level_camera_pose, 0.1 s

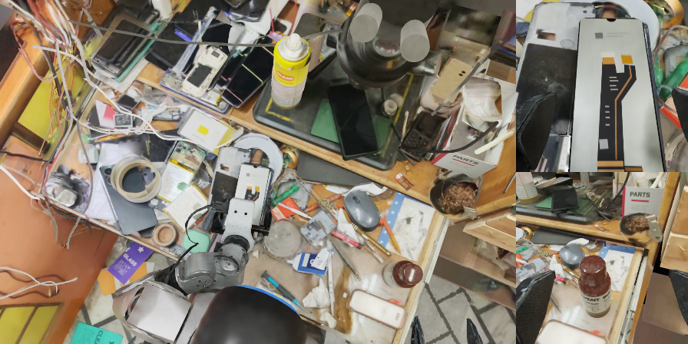R 313 779 -65, 4 26 96, 100 5 -6, 82. L -24 922 161, 17 59 79, 98 -2 -19, 82. Camera 914, 0 97 25, 100 0 0
R578695234504526596600505494082 L494731290517559579598498481082

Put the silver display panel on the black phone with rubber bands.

L494733291516559579598499481082
